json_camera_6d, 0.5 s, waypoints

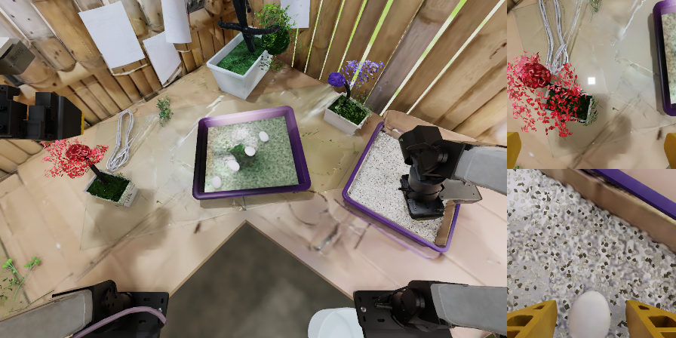R 429 87 540, 50 43 75, -4 88 -48, 46. L -333 -71 330, 2 3 100, 100 2 -2, 94. Camera 560, 0 -49 -87
{"right": {"position": [0.429, 0.087, 0.540], "rotation": [0.864, -0.207, -0.459, -0.044, 0.877, -0.479], "gripper": 0.046}, "left": {"position": [-0.333, -0.071, 0.330], "rotation": [0.021, -0.999, 0.026, 1.000, 0.020, -0.022], "gripper": 0.094}}

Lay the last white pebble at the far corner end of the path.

{"right": {"position": [0.429, 0.086, 0.539], "rotation": [0.865, -0.214, -0.454, -0.045, 0.868, -0.494], "gripper": 0.001}, "left": {"position": [-0.333, -0.071, 0.330], "rotation": [0.021, -0.999, 0.025, 1.000, 0.021, -0.022], "gripper": 0.094}}
